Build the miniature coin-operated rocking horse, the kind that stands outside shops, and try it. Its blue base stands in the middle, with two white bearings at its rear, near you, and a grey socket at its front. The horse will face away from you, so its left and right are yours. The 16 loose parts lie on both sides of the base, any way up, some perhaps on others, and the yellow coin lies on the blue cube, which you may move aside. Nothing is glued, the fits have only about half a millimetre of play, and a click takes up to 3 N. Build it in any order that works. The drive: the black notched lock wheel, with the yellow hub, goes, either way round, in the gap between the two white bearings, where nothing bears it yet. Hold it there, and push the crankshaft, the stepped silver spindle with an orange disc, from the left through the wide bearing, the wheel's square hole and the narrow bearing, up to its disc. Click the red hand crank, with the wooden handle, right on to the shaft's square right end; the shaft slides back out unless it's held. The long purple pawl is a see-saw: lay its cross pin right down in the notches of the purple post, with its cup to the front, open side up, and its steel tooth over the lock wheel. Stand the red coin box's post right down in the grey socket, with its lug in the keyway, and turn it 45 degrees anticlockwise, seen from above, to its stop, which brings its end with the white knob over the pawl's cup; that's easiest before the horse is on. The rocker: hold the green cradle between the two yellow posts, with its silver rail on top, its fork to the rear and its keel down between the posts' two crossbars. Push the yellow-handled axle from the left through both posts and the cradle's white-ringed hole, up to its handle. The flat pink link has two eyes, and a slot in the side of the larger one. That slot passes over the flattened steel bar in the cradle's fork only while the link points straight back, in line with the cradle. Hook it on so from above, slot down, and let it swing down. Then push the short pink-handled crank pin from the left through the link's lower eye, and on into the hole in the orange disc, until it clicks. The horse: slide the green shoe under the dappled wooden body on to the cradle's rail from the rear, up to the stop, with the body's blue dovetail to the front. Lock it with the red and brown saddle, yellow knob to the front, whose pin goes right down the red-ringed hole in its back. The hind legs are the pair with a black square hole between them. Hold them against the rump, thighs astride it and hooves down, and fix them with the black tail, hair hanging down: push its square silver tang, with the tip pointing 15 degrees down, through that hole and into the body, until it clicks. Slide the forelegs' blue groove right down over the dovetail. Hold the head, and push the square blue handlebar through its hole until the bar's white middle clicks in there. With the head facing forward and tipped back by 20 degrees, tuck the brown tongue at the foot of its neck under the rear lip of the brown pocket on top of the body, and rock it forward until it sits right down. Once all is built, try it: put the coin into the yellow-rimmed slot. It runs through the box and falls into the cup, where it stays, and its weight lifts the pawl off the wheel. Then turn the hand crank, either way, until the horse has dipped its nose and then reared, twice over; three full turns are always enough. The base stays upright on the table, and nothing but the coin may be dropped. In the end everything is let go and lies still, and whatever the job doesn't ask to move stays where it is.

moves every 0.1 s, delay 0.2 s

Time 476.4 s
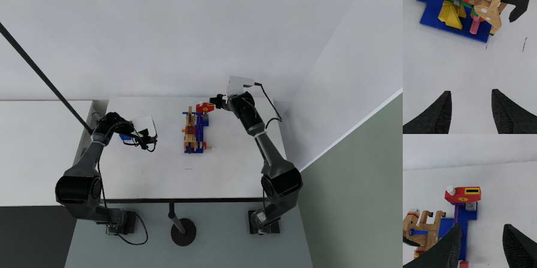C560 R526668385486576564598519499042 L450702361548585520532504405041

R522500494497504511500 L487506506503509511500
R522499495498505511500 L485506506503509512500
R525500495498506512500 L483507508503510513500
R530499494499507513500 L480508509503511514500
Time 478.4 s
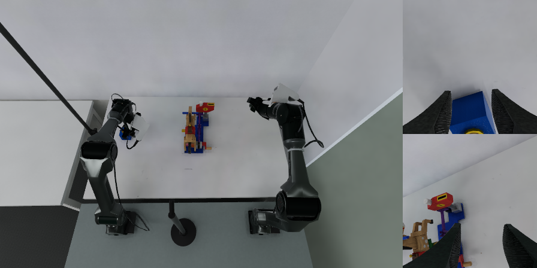C560 R556663377481572566587543477042 L419727382495600502465501406041

L481487504503502507500
L480488504503502507500
L480488503504502507500
L483486502504502507500
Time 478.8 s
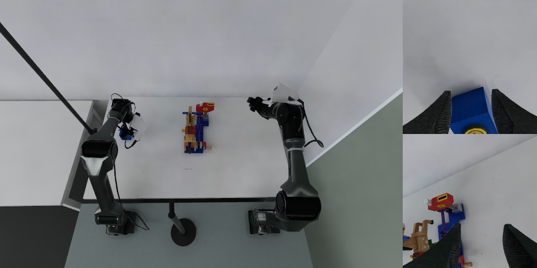C560 R556663377481572566587543477042 L417729383494600502464499407041

L485484502504502507500
L487485501504502507500
L487485501504502507500
L487484501504502507500
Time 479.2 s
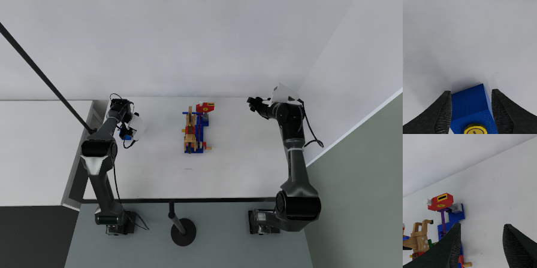C560 R556663377481572566587543478042 L416729383494600502464500407041

L487485501504502506500
L489486501503501505500
L493488501503501504500
L496492501502500502500
L498496500
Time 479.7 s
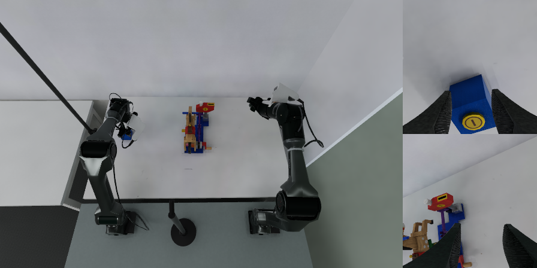C560 R556663377481572566587543478042 L414726384490599504463500407041

hold
hold
hold
L494504502
